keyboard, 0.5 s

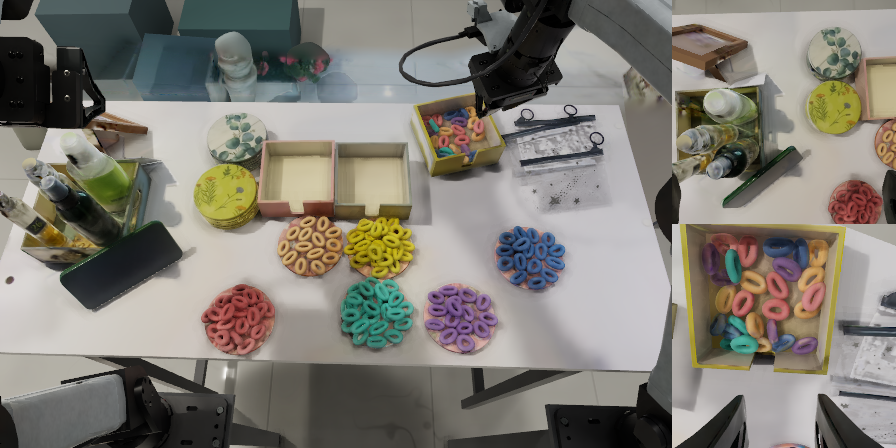R 211 543 445, -5 99 13, 95 1 31, 35. L -291 354 305, 2 87 49, 100 0 -4, 98. Camera 679, -2 90 43, 100 2 0

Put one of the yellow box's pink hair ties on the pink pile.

R> a7 f8 w6 k1 q1 x1
